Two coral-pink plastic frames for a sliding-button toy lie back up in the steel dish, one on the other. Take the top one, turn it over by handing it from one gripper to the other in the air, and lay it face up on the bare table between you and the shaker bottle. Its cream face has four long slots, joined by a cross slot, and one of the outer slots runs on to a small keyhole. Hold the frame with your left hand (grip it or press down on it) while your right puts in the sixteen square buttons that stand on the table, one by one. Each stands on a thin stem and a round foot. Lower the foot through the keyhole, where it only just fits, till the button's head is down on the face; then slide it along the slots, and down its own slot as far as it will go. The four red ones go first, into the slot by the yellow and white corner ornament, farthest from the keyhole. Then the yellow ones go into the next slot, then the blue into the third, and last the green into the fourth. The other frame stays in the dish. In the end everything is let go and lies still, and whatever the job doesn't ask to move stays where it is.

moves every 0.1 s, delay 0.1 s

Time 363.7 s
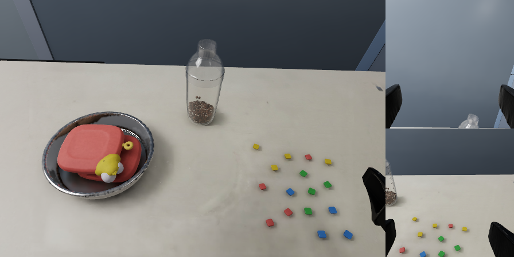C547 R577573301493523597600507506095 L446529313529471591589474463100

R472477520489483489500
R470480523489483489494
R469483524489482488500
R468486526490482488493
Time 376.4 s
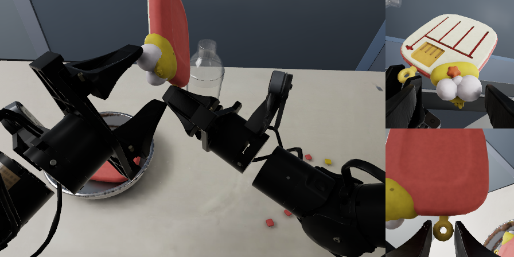C547 R496559319422485560528578556021 L492545312555481581471404498071

L507495508
L507495508
L507495508
L507495508
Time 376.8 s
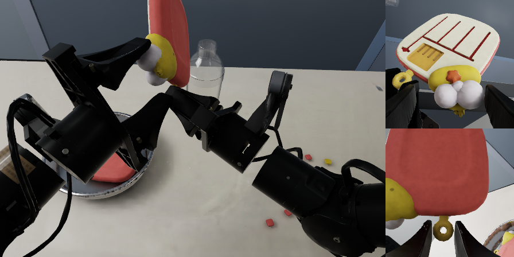C547 R496559319422485560528578556021 L493544315555481581471404497071

L505496505
L504497503
L502497501
L502497501
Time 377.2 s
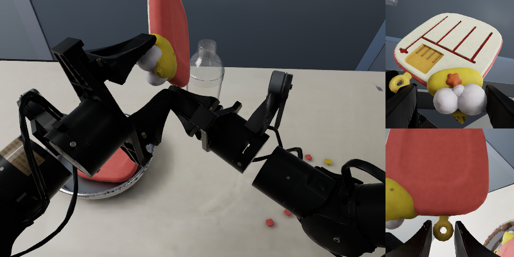C547 R496559319422485560528578556021 L494544316556481581471404498071

L502497501
L502497501500501500491
L501497500500500500491
L500498500500500500460
L500500499500500500460
L499501500499500500460
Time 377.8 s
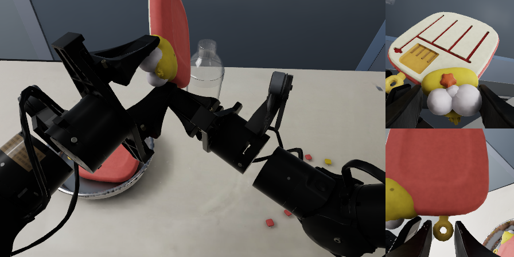C547 R497559319422485560528578556021 L495543316556481581471404497057

L499501500499500500460
L499501500500500500460
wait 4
R499499500500500500514
R499499500500500500506
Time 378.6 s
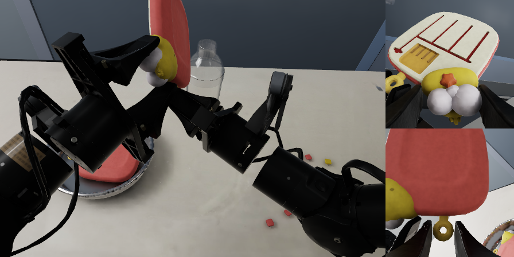C547 R497559319422485560528578556022 L495543316556481581471404497057

hold
hold
hold
hold
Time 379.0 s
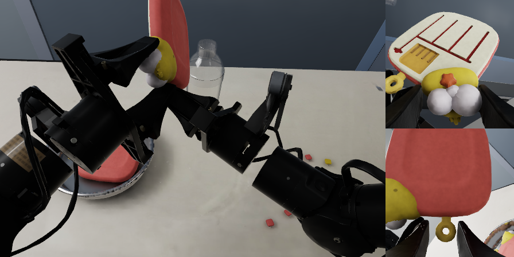C547 R496559319422485560528578556027 L494543316556481581471404498057

hold
R501500501500501500511
R501500501500501500511
R500500500500500500506
hold
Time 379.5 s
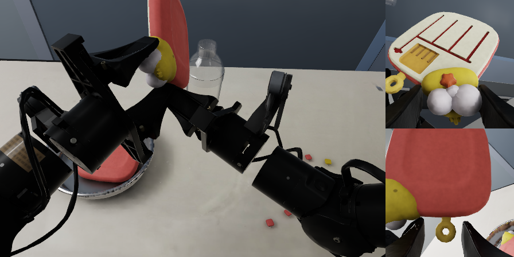C547 R496559319422485560529577556037 L494543316556481581471404497057

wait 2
R512502494
R524503487500501500500
R536505493499505498500
R541509502498509495500
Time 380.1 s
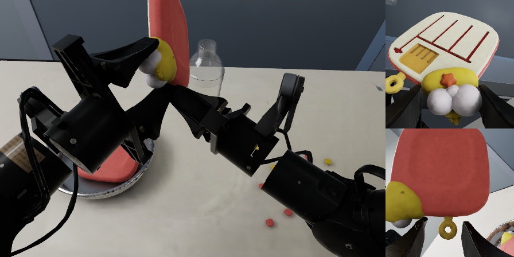C547 R501558318423484561528577557037 L494544316556481581471404498057

R540512510497510493500
R537518518494512491500 L502502501500499503490
R535522524491513490500 L503505502501498507490
R528522523491511490500 L504506502502497508490
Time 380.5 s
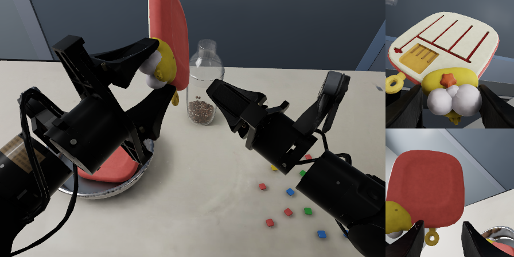C547 R514558322431489571539577550037 L495544316556482581474404497057

R529524525488511491500 L506510503502496512490
R530524526486512491500 L507514504503495516490
R524521520488510493500 L506511504503496514490
R524525517486510494500 L507514503503496516490
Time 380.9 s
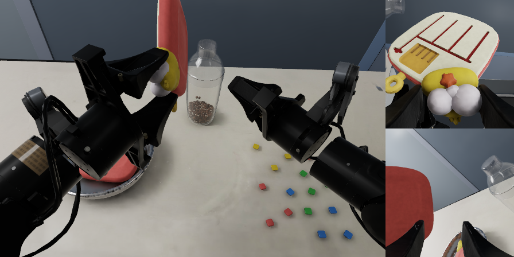C547 R522563330440503580551578536037 L496548317555488583488401494057

R527529518483511494500 L509517502503496519490
R531532518480512494500 L510520501504496522490
R531535515478512495500 L510522500504497524490
R529537510477512495500 L510523499503498524490
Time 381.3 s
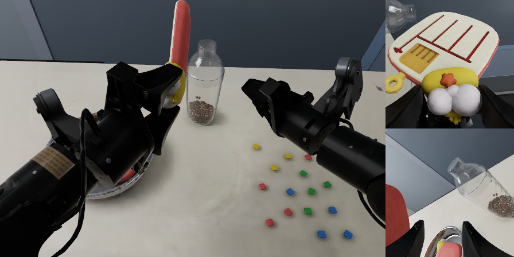C547 R530569335449517584558580519037 L499554317554495584507401490057

R528538506476512496500 L510524498503498525490
R527538502476511496500 L510524497503499525490
R525539499476510496500 L510524496503500525490
R523539495475510497500 L510525494503501524490
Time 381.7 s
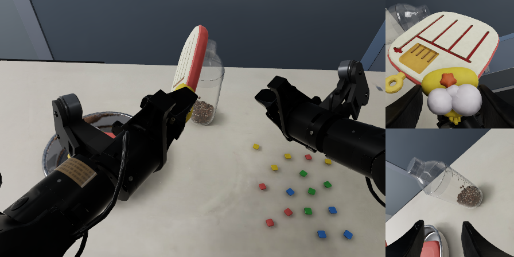C547 R537578338460538583561579493037 L502562316553507585533407487057

R522541492475510497500 L510525493503502524490
R521542489474510497496 L510526492503503524490
R521542486474510496500 L510525491503503524490
R520541483474510495500 L510526490503504524490
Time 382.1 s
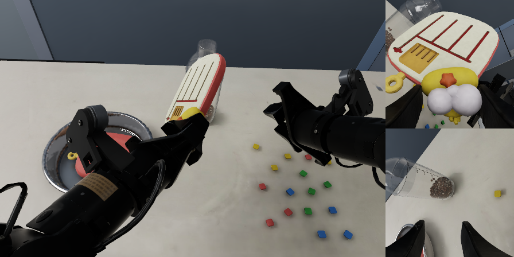C547 R544587336469560574559573466034 L505571313552519583558421482057

R520540480474509495500 L509526489503505524490
R519539478474509495500 L509527489503506524490
R518538476474509495500 L509527488503506524490
R517537473473509495500 L509528487503507524490
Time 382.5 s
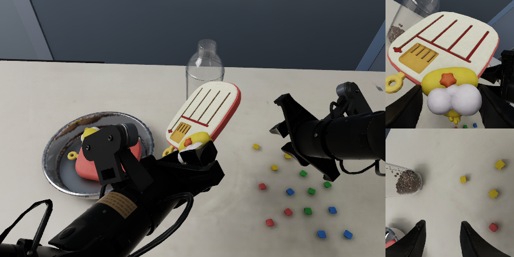C547 R548596331478577560558560445034 L507580310550530581576439475057

R516536471473509495500 L509528486503507523490
R516534469473509495500 L508529485503508523490
R515533468473509494500 L508530484503508523490
R515532467473508494500 L507532484503509523490
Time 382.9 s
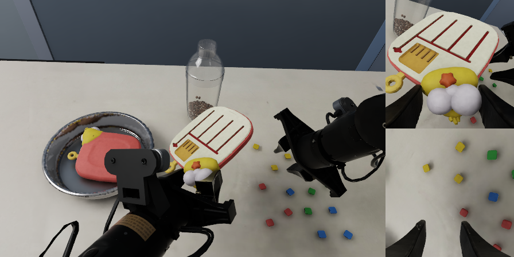C547 R551604324486590541555541427034 L509589305548539578586462466057

R514532466473507493500 L506533483502509522490
R514531465473506492500 L505537483502509522490
R513531464473506492500 L505539483502509522490
R512526469477505492495 L503542485502508519490
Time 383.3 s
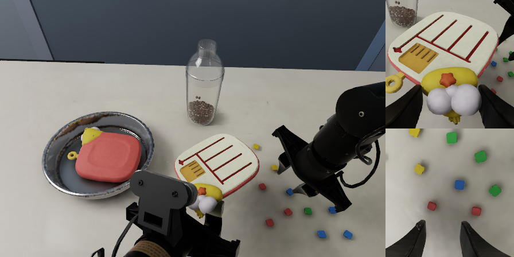C547 R554611317493598519553519418034 L510601300545549575589485456057

R510521475481504494495 L501542487502507515490
R509517479485503495500 L501538490501506511490
R508513483488502496500 L501528493501504507490
R507510485491502497500 L499522496501502504490
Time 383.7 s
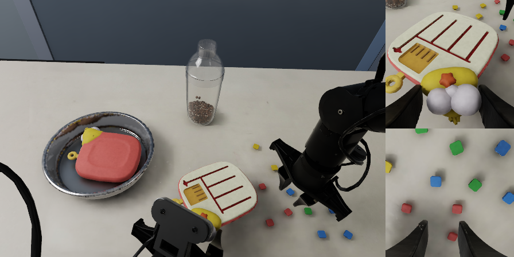C547 R555616313497600506552506415029 L511614296543555572586499449057

R507507487493502497500 L499519498
R506507488494502497500 L498517499501501500490
R506506489494502498500 L498514500
R506506489494501498500 L498511500
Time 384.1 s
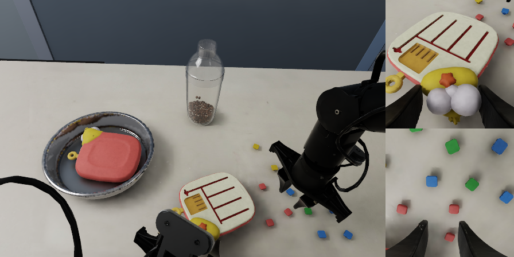C547 R555616312498600504552504414029 L511620295543556571585500448057

R505505491495501498500 L499507500
R504503493497501499500 L498506500
R503502496 L498507501
R502502497 L498508501
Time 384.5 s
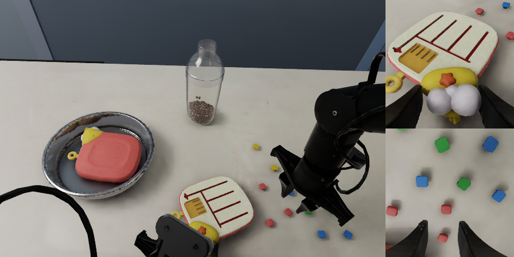C547 R556617311499600501551501414029 L511622295544555571585500448057

R501501498 L498508501
L498505501
L498503501
L498502500
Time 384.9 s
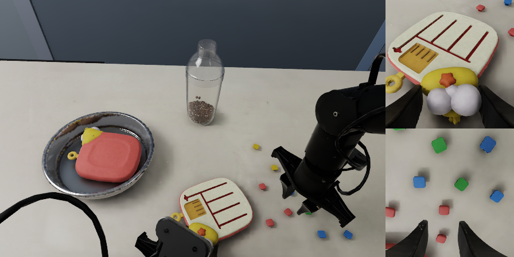C547 R556617310499600500551500414029 L511624295544555571585500448057

L498502500
L498502500
L498502500
L498502500
L498501500
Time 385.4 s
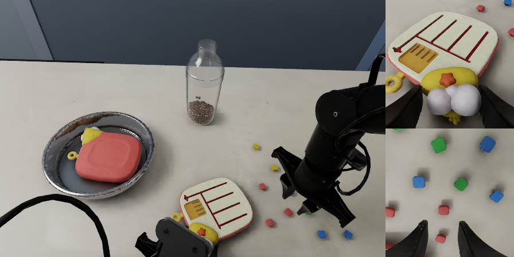C547 R556617310499600500551500414029 L511624295544554572585500448057

L498501500
L498501500
L498501500
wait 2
R499505500
R499509500
R498512500
R498512502
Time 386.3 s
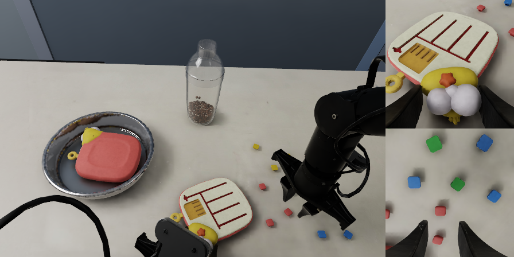C547 R557619309500600498551498414029 L510624295544554572585500448057

R497511504
R497507504
R497507504
R497507503
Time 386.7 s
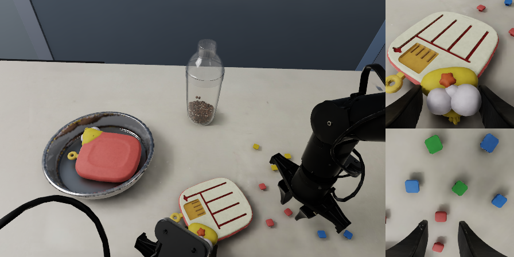C547 R556622309500600499550499414029 L510624295544554572585500448057

R498507503
R498505503
R497503503
R497501503
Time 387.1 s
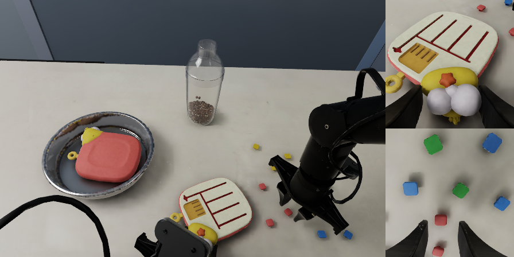C547 R556624309500600499550499414029 L510624295544554572585500448057

R498501502
R498501502
R498501502
R498501502
R499500502
R499500501
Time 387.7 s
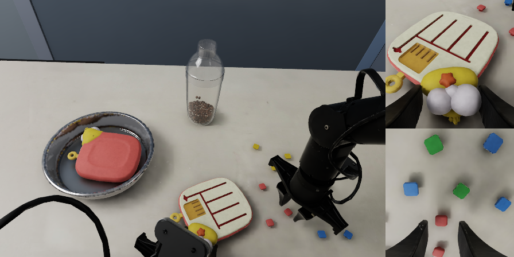C547 R556624310500600499550500413029 L510624295544554572585500448057

hold
hold
hold
R499505501
R498509501
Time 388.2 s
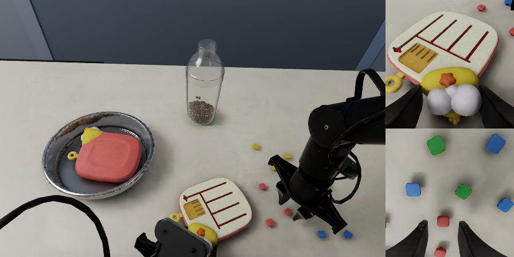C547 R556624310500600499550500413029 L510625295544554572585500448057

R498508501
R499504500
hold
hold
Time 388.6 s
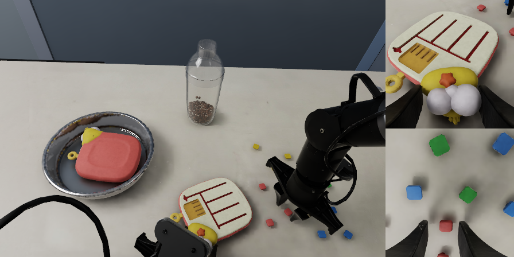C547 R556626310499600500550500414029 L510625295544554572585500448057

R500500499500499499471
R500500499500499499471
R500500499500499499485
R501500500500500500488
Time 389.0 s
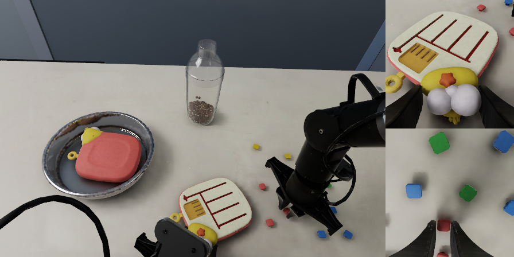C547 R555626310500600500550500414013 L510625295544554572585500448057

R501500500500500500488
R502500500500500500488
R496490502
R491480505
R479475509501501502490
R468473514502502504490
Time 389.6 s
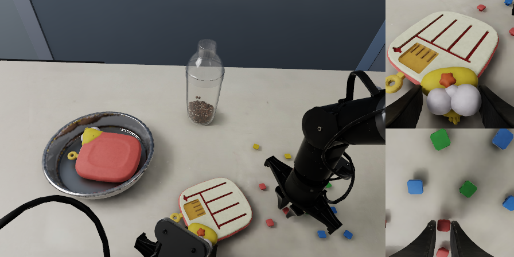C547 R553623311500600499551499414013 L510625295544554572585500448057

R463476515503503505490
R458480513503504506490
R456485510502504506490
R458489508501503505490
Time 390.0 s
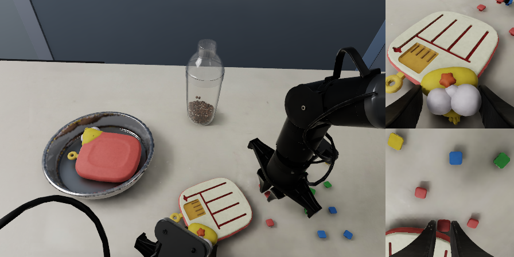C547 R541617316495600504549506413013 L510625295544554572585500448057

R457493506501504505490
R456495505502504506490
R459496503502504506490
R457496503503504507490
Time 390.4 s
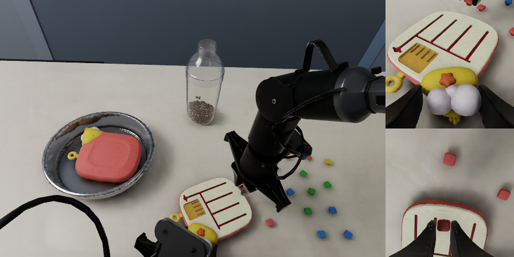C547 R530616317491599505546508412013 L510625295544554572585500448057

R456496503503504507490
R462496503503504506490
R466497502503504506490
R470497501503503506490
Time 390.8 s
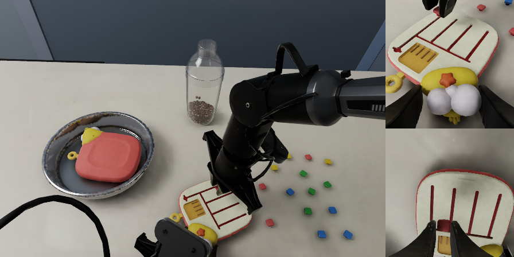C547 R518616317487599508543513411006 L510625295544554572585500448057

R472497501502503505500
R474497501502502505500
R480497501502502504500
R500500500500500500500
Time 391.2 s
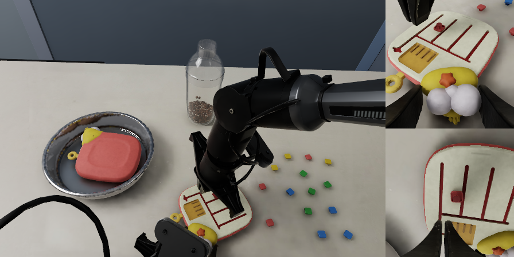C547 R511616316484598510541516410000 L510625295544554572585500448057

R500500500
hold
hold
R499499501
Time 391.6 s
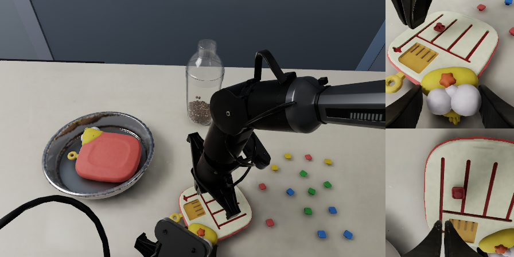C547 R511616316483598510541516410000 L510625295544554572585500448057

R499498502
R499498502
R496494503504498503514
R493491503506495505505
R489487505511491508500
